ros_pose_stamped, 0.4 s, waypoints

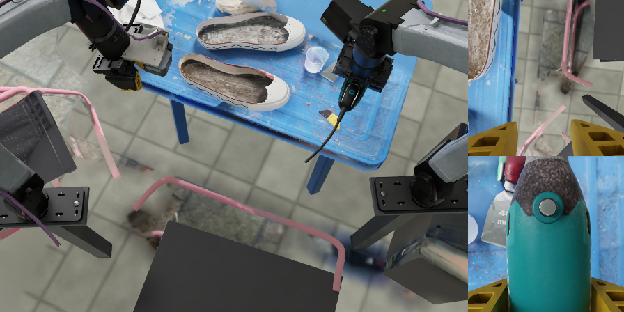R 234 -277 86, 24 -16 -96, -49 -87 2, 47. L 211 164 152, -11 -31 -94, -95 31 1, 34. Camera -257 1 903, 37 -1 -93, -3 -100 0
right_pose: {position: {x: 0.2338, y: -0.2766, z: 0.0857}, orientation: {x: 0.958, y: -0.246, z: 0.139, w: 0.048}}
right_gripper: {position: 0.0474}
left_pose: {position: {x: 0.2106, y: 0.1638, z: 0.1520}, orientation: {x: 0.581, y: -0.796, z: 0.096, w: 0.138}}
left_gripper: {position: 0.0344}

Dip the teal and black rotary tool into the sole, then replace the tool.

right_pose: {position: {x: 0.2277, y: -0.2519, z: 0.1134}, orientation: {x: 0.990, y: -0.063, z: 0.118, w: 0.036}}
right_gripper: {position: 0.0362}
left_pose: {position: {x: 0.2112, y: 0.1633, z: 0.1521}, orientation: {x: 0.581, y: -0.796, z: 0.098, w: 0.138}}
left_gripper: {position: 0.0351}
